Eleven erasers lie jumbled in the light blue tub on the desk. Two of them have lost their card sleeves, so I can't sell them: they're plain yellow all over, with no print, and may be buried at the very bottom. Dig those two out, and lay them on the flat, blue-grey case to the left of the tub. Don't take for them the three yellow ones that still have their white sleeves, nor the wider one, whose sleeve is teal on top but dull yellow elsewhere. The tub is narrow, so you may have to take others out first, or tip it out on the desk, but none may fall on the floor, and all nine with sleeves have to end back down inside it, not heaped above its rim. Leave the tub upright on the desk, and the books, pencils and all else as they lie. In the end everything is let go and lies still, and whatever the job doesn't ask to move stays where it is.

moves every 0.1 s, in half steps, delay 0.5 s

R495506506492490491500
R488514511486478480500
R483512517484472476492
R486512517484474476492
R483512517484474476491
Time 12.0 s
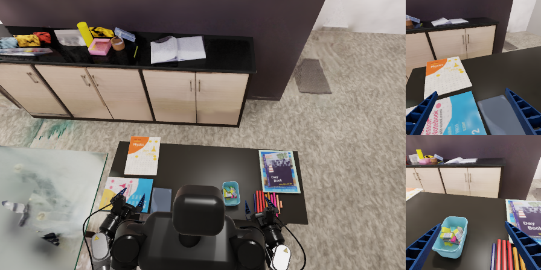C558 R569793335478527594597503522101e553756215 L415792344531525592595499468101e421760223

R481512516484474476494e598462534
R481512516484472476492e595462543
R483514514484472476494
R483512517484472476493
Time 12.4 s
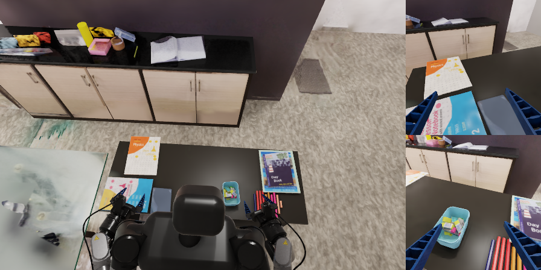C558 R568796337470540587593494535096e565752216 L415792344531525592595499468101e421760223

R483512517484472476495
R483510517484472476493
R483512517484472476495
R484510518486472477493
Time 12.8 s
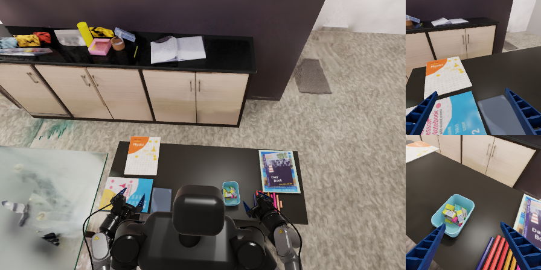C558 R565800340464556574584484553086e584745223 L415792344531525592595499468101e421760223

R484512518486474477494
R487512518484474476492
R487512518484472476495
R490512521485472474493
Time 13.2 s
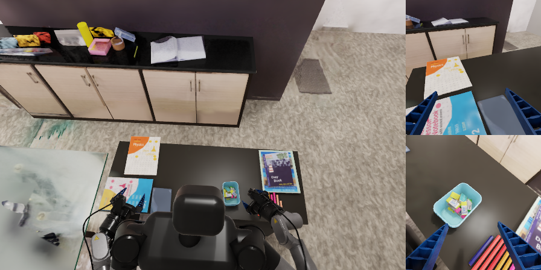C558 R562804343462573557567479572077e599741239 L415792344531525592595499468101e421760223

R489512519486474477495
R493504518493484486500
R494502516493488486495
R494508510489484482495
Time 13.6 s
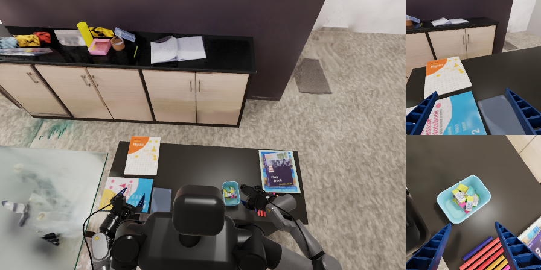C558 R559807345465584542551479584068e608738255 L415792344531525592595499468101e421760223

R491504516492484485500
R490502518492486488494
R490504515492486488495
R490504515494486489500
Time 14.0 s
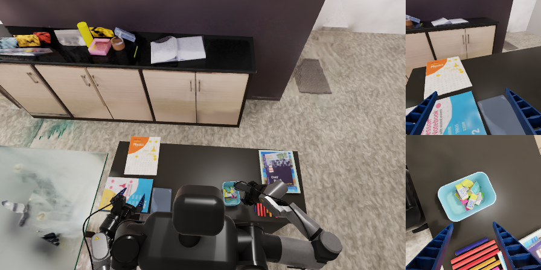C558 R557809347472592529535482592062e611734273 L415792344531525592595499468101e421760223

R492504512495488490500e491490547
R494504510495490490495e495480546
R499502510494490489495
R495502509494490492500
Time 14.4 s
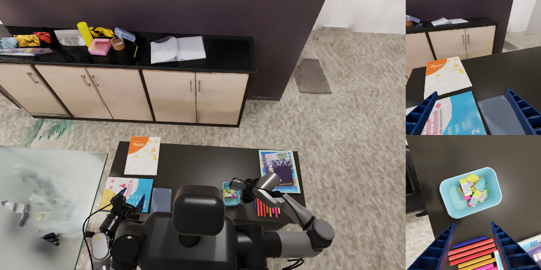C558 R556811348480596518523486596055e610738284 L415792344531525592595499468101e421760223

R492504509495492493500
R495504506495492493500e491480535
R496504507495492493500e494470534
R502502510495492490495
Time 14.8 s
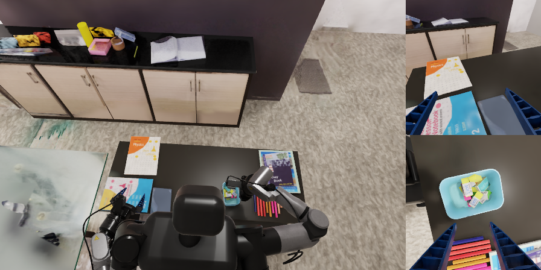C558 R555813350487598511513490599050e607738294 L415792344531525592595499468101e421760223

R498502509495492493495
R493502508495492493500
R496504505494492492500e487482534
R495504506495492493500e488474535
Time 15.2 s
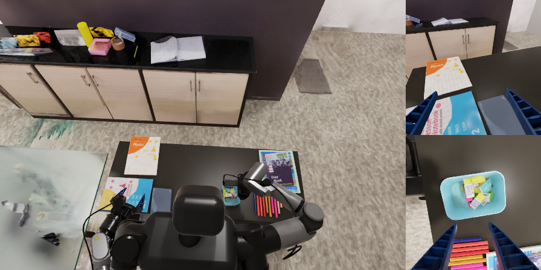C558 R554814351490599507507493600050e605738300 L415792344531525592595499468101e421760223

R502502510497494492500
R499500507497496495500
R497500503
Re499484507
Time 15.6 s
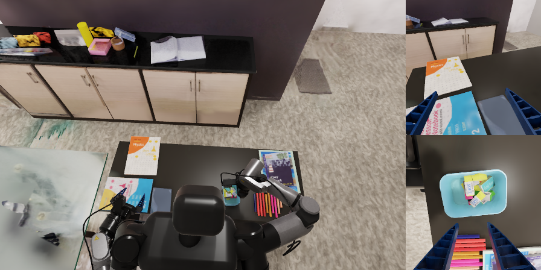C558 R553814352495600502501498600046e603737306 L415792344531525592595499468101e421760223

Re500484506
R503498503
hold
hold
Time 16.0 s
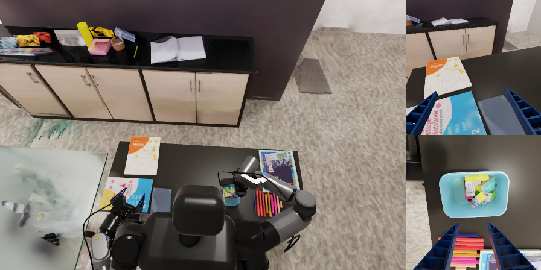C558 R553815353500600500497500600045e600735310 L415792344531525592595499468101e421760223

hold
hold
hold
hold
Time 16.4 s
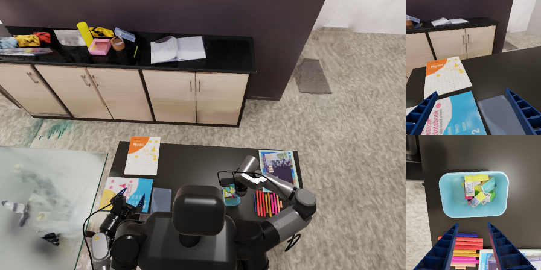C558 R553815353500600500497500600045e600733311 L415792344531525592595499468101e421760223

hold
R484512500501498498500e492504509
R447538494506498500500e476514527
R417556483507494501500e462522541
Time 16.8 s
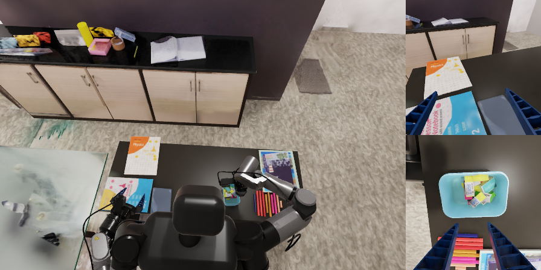C558 R553815353500600500497500600045e600733312 L415792344531525592595499468101e421760223

R429546478504490501500e466516537
R465520488500492500500e481506518
R491504498
hold
hold
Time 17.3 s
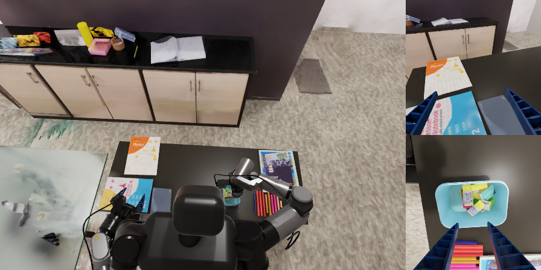C558 R546820353500600503498497600045e598735314 L415792344531525592595499468101e421760223

hold
R499510502500498500485
R500520503498498499485
R502524501497500500491
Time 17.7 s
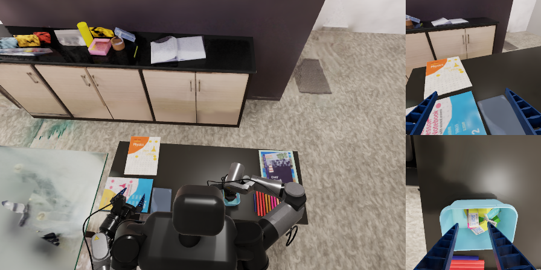C558 R540824351500600503494497600045e594737318 L415792344531525592595499468101e421760223

R500526500e495494509
R501524498e495490509
R504518501
R502514504
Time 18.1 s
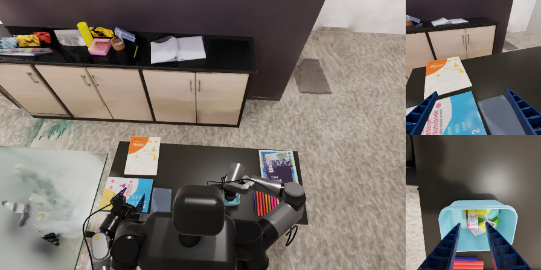C558 R540825351500600503493497600036e594737319 L415792344531525592595499468101e421760223

R499512502
R498512499
R501512498
R501508498500500500477e498492506
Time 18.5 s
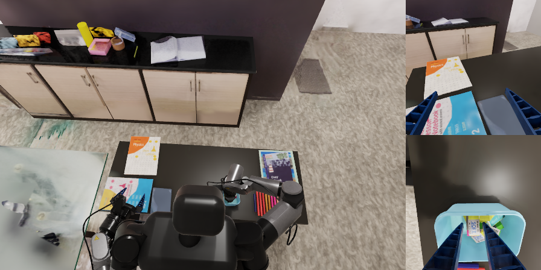C558 R540830351500600502493498600030e592737320 L415792344531525592595499468101e421760223

R501504498500500500477e498490506
R502500501501500498488
R500500500500500500491
R500500500500498500491
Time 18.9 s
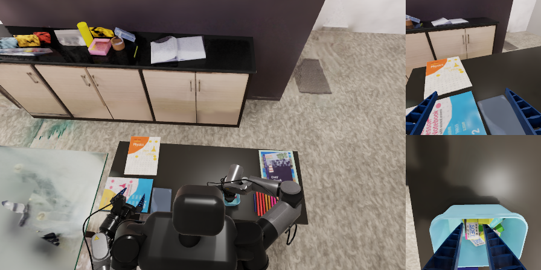C558 R540833351500600502493498600030e592738320 L415792344531525592595499468101e421760223

R499500502500500500491
R499490502
R500480500
R519462503
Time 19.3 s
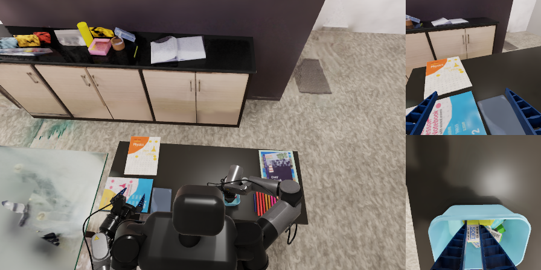C558 R540833351500600502493498600017e592737321 L415792344531525592595499468101e421760223

R539448507
R552440519497500500490
R554438523
R536462520e512460492
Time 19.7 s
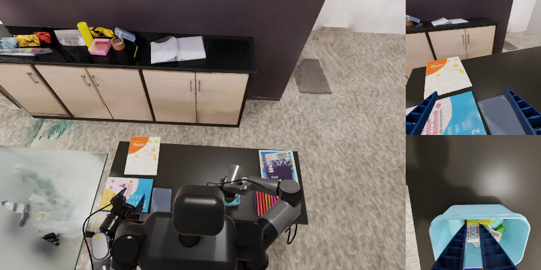C558 R540832351500600502493498600017e592736320 L415792344531525592595499468101e421760223

R513488509e502480501
hold
hold
hold
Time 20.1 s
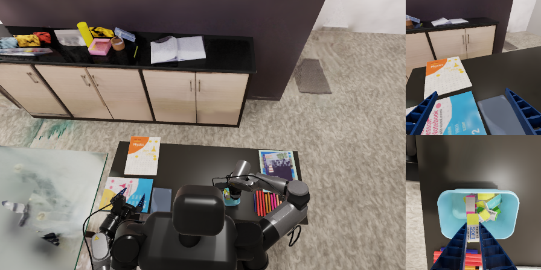C558 R549820353500600500492500600017e597728317 L415792344531525592595499468101e421760223

R498500487489506504490
R495500475478512510490
R494500476477516512490
R495502475478516510490
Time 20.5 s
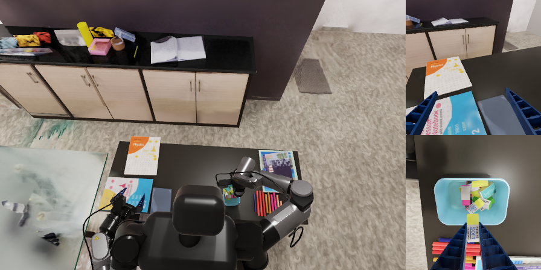C558 R550819354500600501493499600017e598725317 L415792344531525592595499468101e421760223

R494504474477516512490
R494506474477516512490
R496514480483512507490e495502506
R497522485489508506490e493502508
R501526493495502503490
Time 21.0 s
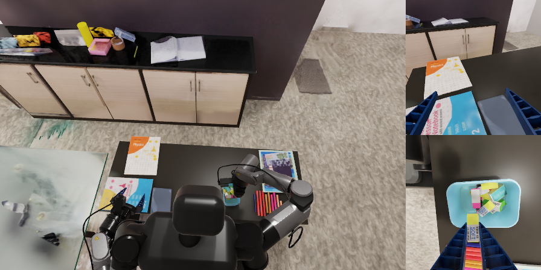C558 R549819348492598485502516599017e598725317 L415792344531525592595499468101e421760223

R501528498
R498530499
R500532497
R500532497
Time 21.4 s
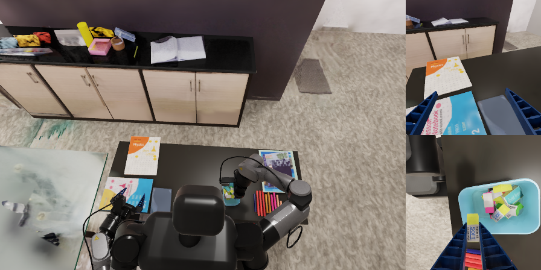C558 R548821344483595473509528595017e597727317 L415792344531525592595499468101e421760223

R501530496
R500530497
R500530497
R500530497
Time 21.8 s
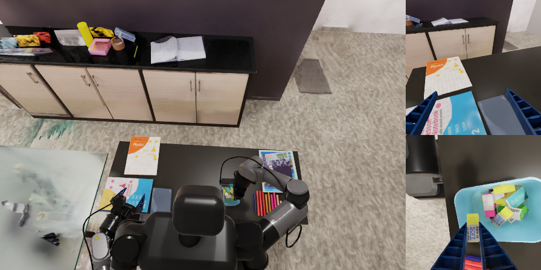C558 R548827344483595473509529595017e596729318 L415792344531525592595499468101e421760223

R501530496
R501526496
R500524497
R501514498500500500514
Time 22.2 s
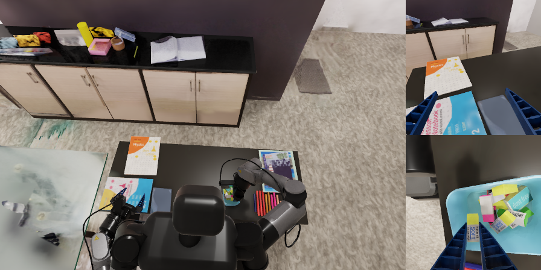C558 R548832344483595473509529595017e595732319 L415792344531525592595499468101e421760223

R500506497498500499508
R501502498500500500505
hold
hold
